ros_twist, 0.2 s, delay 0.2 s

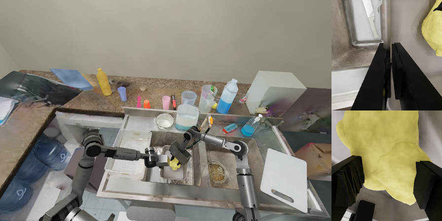R 387 -94 119, -13 19 -97, -68 -73 -5, 47. L 348 -3 126, 13 -21 -97, 0 -98 21, 4. Camera -64 -42 1123, 69 4 -73, 8 -100 2

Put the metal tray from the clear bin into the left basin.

right_twist: {linear: {x: 0.073, y: 0.000, z: -0.006}, angular: {x: 0.00, y: 0.01, z: 0.00}}
right_gripper: {position: 0.007}
left_twist: {linear: {x: 0.000, y: 0.000, z: 0.000}, angular: {x: -0.01, y: 0.00, z: 0.02}}
left_gripper: {position: 0.000}
